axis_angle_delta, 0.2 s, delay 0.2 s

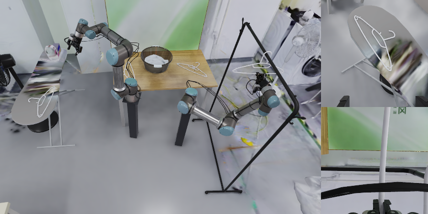R -51 -745 568, 98 20 -2, 2 2 100, 8. L 76 862 394, -33 41 -85, 37 88 28, 87. Camera -1387 -127 1539, 65 5 -76, 16 -98 7

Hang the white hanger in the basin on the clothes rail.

right position: 0.0 0.0 -1.0; rotation: 0.82 -0.08 0.57 0.1; gripper: 3.0
left position: 0.0 0.0 0.0
